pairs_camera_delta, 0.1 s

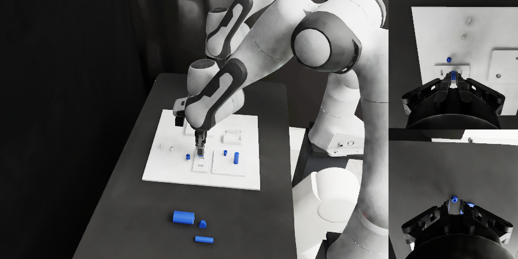R 88 -181 1500, 0 77 64, 99 7 -9, 30. L 23 66 1206, 0 76 65, 11 -64 76, 11. Camera 880, 0 -77 -64

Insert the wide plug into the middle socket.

R: position x=+1 y=-1 z=-2 rotation rx=-0.1 ry=+0.0 rz=+0.1 grip=-1 | L: position x=+2 y=+1 z=-2 rotation rx=-0.1 ry=+0.1 rz=-0.1 grip=-11
